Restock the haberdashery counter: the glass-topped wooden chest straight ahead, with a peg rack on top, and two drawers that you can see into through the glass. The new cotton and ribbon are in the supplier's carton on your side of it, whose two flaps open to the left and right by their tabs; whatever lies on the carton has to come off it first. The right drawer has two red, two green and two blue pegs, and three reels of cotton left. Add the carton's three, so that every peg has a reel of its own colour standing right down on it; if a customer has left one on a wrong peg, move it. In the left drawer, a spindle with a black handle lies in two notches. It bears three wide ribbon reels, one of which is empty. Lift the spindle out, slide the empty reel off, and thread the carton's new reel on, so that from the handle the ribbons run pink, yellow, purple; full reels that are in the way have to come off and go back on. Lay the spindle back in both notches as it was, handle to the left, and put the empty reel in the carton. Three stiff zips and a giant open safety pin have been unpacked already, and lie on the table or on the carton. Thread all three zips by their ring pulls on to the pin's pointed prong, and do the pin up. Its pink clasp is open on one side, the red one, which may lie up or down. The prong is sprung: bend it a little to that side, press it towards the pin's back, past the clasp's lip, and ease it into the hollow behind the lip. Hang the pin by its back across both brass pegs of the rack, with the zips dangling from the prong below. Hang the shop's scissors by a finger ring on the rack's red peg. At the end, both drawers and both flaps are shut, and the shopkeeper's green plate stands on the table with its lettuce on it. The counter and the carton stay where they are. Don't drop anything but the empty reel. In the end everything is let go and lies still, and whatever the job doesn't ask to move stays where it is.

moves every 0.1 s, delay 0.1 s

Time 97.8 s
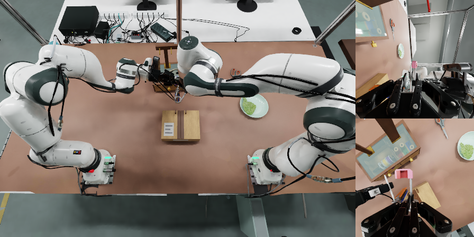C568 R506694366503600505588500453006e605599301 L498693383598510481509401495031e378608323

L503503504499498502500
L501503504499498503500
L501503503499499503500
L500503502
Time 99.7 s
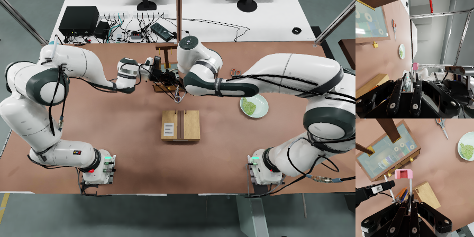C568 R506694366503600505588500453006e605599301 L499694384598512482511401496030e379608323

L500498500501499499471
L500498500501499499488
L500498500
L500497500
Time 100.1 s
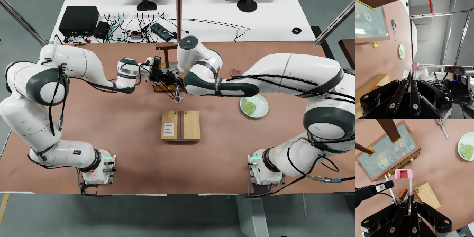C568 R506694366503600505588500453006e605599301 L499693384598512482511401496005e379608323

L500497500
L500497500502499498496
L502494499507501497496
L503490498511503496496
L504487498514504496496
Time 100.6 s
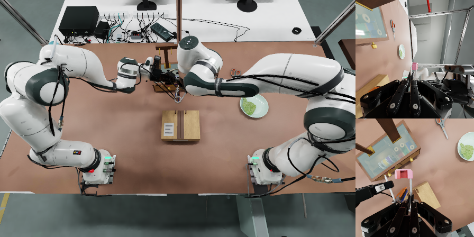C568 R507694366503600505588500453006e605599301 L499692384598512482510401491005e379608322

L505485497516505496496
L507487496514509496496
L510489494512512497496
L512493492508515498496
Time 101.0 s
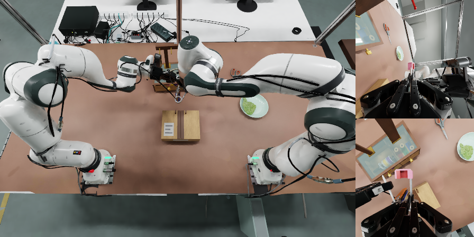C568 R507693366503600506588500453006e605599301 L501688383597512479507403476005e379607322

R499503500 L514496491505517498496
R499504500 L515500491502518498496
R500505501 L516502491500519498496
R500504501 L516503491498519499496
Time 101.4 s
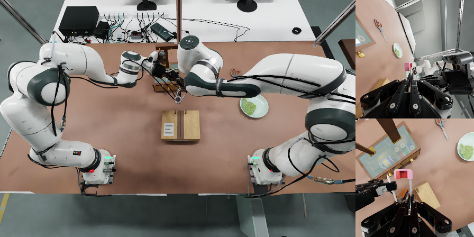C568 R507692366503600506588501453006e605599300 L503687381594514468504405469005e380609324

R500504502 L516503491497519500496
R499503502 L513502493497516500496
R499502502 L510502494496514500496
R498502502 L507501496496511500496
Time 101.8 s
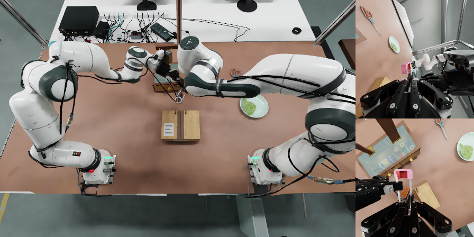C568 R507693366503600506588500453006e605599300 L507687378588515455500405468005e382614330

R498501502 L505500496496509500496
R498501502 L503500497497507499496
R497501502 L502499497497506499496
R497500501 L502499497497505500496
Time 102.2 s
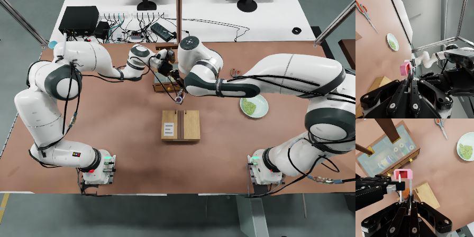C568 R507693366503600505588500453006e605599300 L509688378586515451498405468005e384617332

R497500501 L501499497497505500496
R497500501 L501503498492504503496
R497500501 L502507499488504505496
R498500501 L502510499485504507496
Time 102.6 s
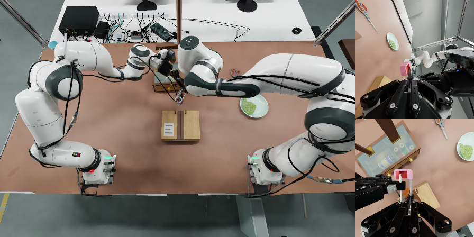C568 R507693366503600505588500453006e605599301 L509688378585515450499405470005e384618333

L503512498484504508496
L503510498487503507496
L502507497489503505496
L502504497492503504496
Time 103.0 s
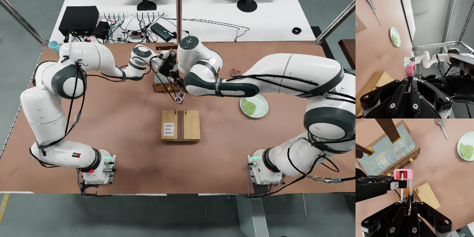C568 R507694366503600505588500453006e605599301 L509692378584515447505402481005e385621335

R499498500 L502502497494502503496
R499498500 L502501497495502502495
L502501497496502502495
L500501499496499501495
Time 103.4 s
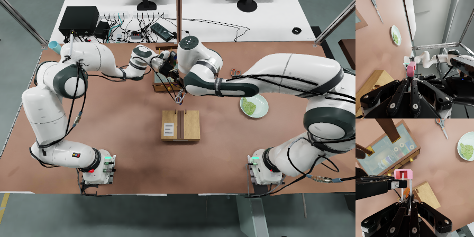C568 R507694366503600505588500453006e605599301 L509692378583514447507401484005e386622336

L498501501497497501495
L496501503497494500495
L493501504498491500495
L493501505498490500495
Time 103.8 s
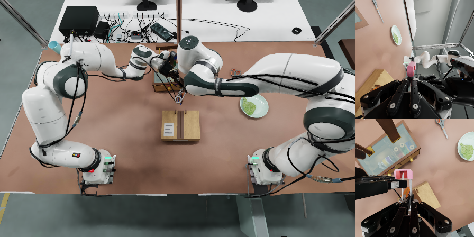C568 R507694366503600505588500453006e605599301 L509692379584514447507401486005e385622336

L493500505498490500495
L493500504500492500495
L494500503500493500495
L495500502501494499496
